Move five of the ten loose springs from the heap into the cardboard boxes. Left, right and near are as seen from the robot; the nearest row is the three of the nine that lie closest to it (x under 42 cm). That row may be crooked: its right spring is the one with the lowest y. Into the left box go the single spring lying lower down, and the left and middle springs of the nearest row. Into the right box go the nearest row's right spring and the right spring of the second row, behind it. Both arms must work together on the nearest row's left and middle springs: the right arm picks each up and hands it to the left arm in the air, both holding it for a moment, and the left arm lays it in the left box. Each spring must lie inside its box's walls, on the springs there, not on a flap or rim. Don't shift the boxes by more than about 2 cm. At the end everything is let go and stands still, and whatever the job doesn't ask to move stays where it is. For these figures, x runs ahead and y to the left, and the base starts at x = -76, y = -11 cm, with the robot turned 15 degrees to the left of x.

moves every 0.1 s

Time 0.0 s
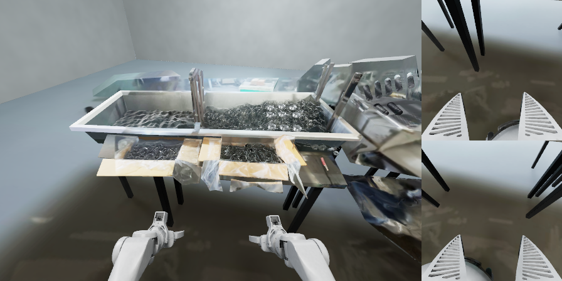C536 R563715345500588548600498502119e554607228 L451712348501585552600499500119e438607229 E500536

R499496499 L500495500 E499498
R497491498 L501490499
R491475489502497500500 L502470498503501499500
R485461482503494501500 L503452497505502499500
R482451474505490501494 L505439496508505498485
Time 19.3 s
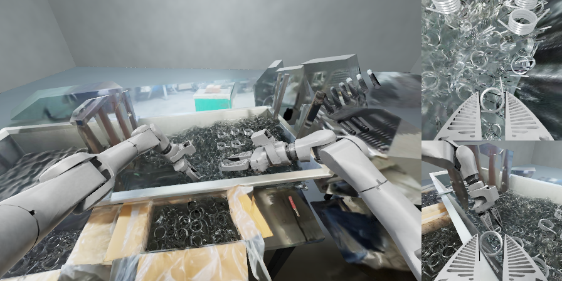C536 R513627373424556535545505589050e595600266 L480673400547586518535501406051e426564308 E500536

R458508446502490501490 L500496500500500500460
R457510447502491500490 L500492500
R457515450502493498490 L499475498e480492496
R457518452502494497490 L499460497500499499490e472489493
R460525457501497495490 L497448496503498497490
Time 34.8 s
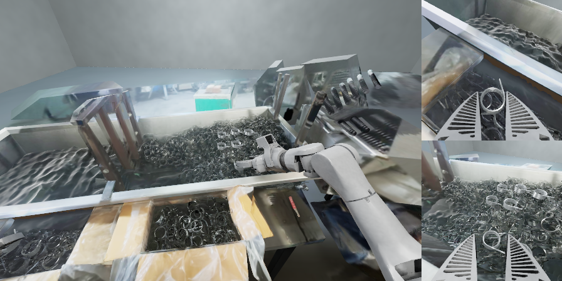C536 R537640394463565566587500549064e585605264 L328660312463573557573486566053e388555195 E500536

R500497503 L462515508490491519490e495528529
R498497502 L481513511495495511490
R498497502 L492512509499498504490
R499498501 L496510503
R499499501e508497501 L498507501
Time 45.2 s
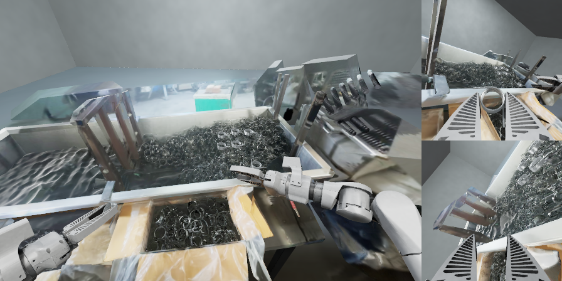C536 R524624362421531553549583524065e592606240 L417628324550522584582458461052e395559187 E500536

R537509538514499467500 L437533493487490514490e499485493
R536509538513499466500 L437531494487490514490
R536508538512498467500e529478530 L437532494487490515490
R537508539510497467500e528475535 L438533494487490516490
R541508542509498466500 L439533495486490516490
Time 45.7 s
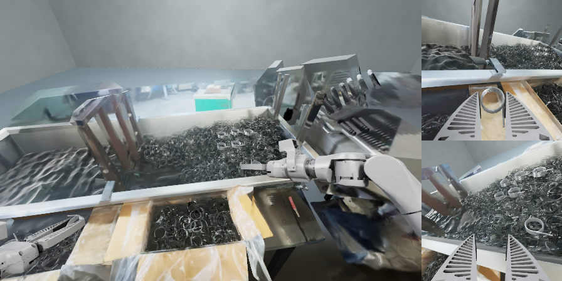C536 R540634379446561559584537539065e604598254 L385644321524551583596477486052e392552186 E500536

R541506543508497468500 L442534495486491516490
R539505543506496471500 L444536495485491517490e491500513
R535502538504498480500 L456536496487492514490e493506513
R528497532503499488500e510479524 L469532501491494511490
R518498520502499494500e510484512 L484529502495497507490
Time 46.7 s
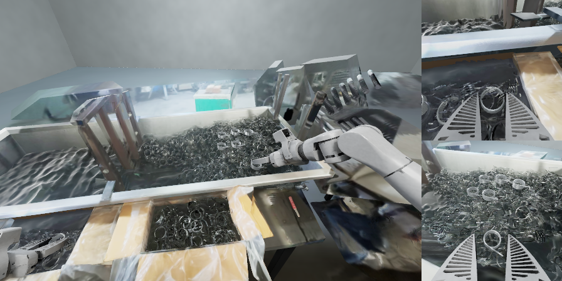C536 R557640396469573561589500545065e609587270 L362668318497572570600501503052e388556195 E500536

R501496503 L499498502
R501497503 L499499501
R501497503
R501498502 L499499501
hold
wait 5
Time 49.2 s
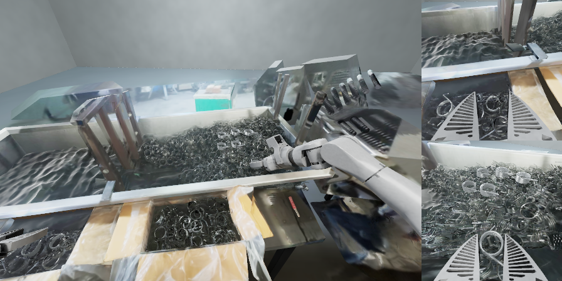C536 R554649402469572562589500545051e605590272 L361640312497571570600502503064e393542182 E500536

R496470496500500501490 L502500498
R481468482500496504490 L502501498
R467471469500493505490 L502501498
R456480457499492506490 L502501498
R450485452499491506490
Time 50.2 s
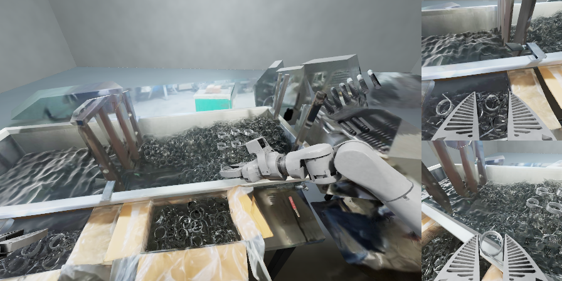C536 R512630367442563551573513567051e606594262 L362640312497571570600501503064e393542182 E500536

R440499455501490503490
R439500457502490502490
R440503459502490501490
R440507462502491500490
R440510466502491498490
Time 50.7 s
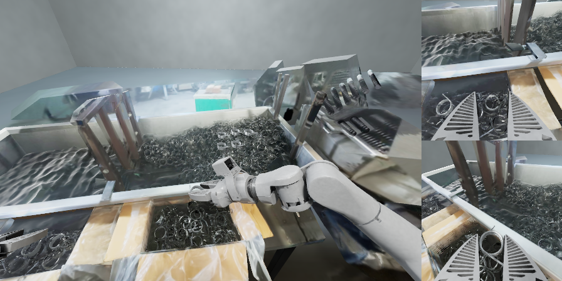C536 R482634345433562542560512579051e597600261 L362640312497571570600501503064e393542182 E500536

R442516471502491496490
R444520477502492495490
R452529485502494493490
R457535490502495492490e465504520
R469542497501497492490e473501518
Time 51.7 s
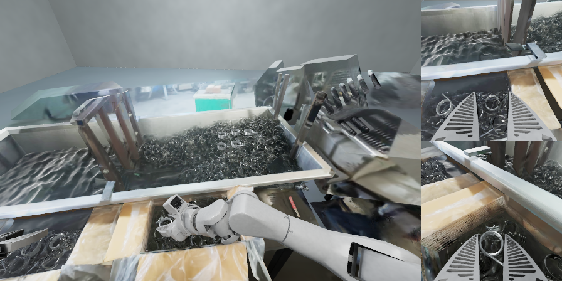C536 R454667335440572535550500586051e576606268 L362640312497571570600501503064e393542182 E500536

R500503501
hold
hold
hold
hold
R499500500500500499516
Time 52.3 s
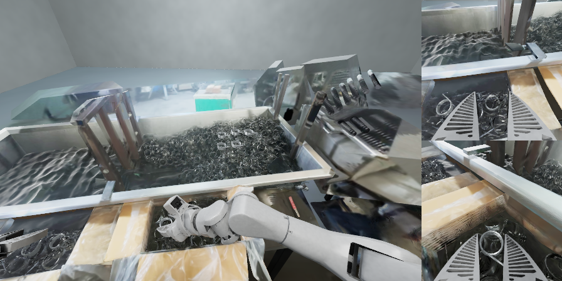C536 R454668335440572535551500586051e576606268 L362640312497571570600501503064e393542182 E500536

R500500500500500499516
R500500499499500500515
hold
hold
hold
hold
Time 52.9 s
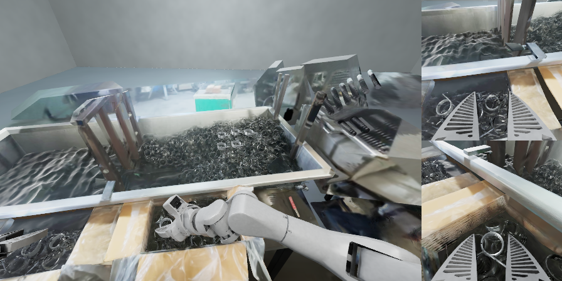C536 R453667335440572535550500586065e576606268 L362640312497571570600501503064e393542182 E500536

R502497500
R503493499
R506476496
R509461494
R510454491
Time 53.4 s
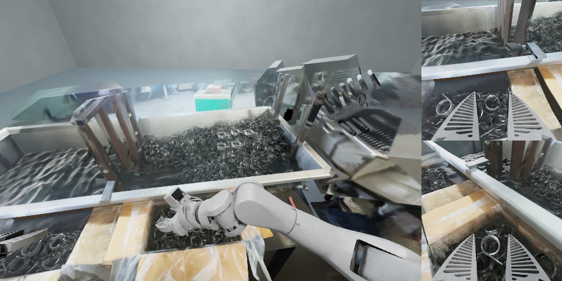C536 R456655334440572535551501586065e576606269 L362640312497571570600501503064e393542182 E500536

R510453490
R507461490e496497510
R505471491e499495512
R505482500
R503490502
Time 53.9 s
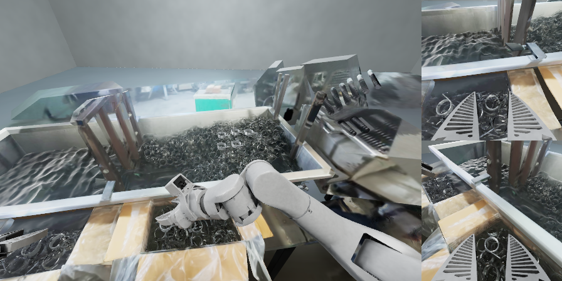C536 R460641331440572534551501586065e574605272 L362640312497571570600501503064e393542182 E500536

R500496499e505495507
R500498500e506495507
R501498503
R500498501
hold
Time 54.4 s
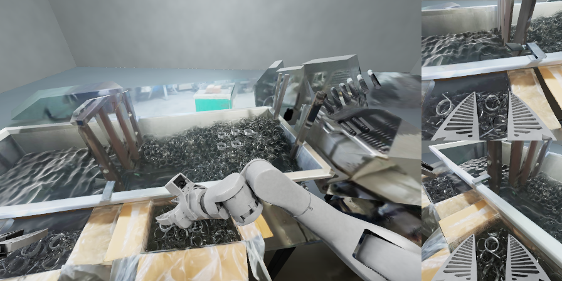C536 R460640331440572534551501586065e576604274 L362640312497571570600501503064e393542182 E500536

hold
hold
hold
hold
hold
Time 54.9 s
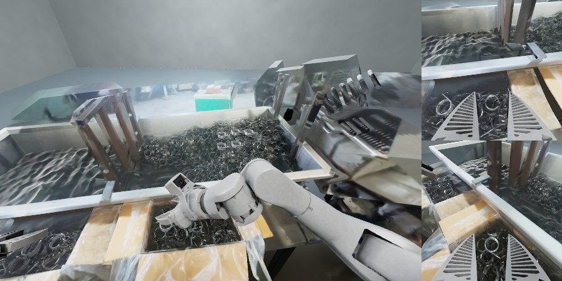C536 R460640331440572535551501586065e576604274 L362640312497571570600501503064e393542182 E500536

hold
hold
hold
hold
hold
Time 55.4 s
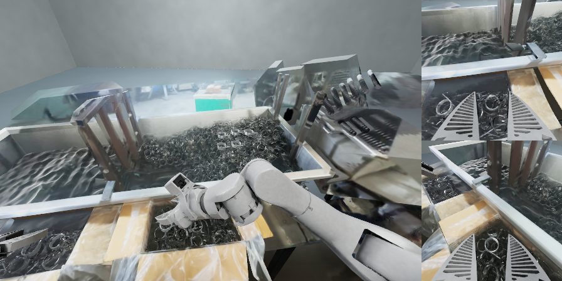C536 R460640331440572535551501586065e576604274 L362640312497571570600501503064e393542182 E500536

hold
hold
hold
hold
hold
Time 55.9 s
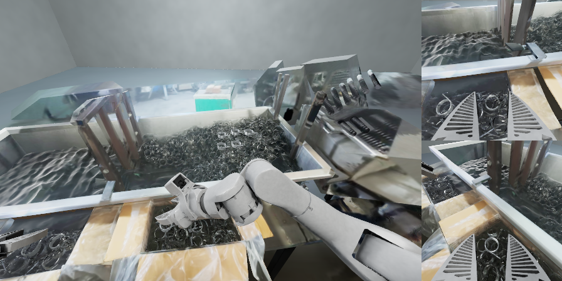C536 R460640331440572535551501586065e576604274 L362640312497571570600501503064e393542182 E500536

done
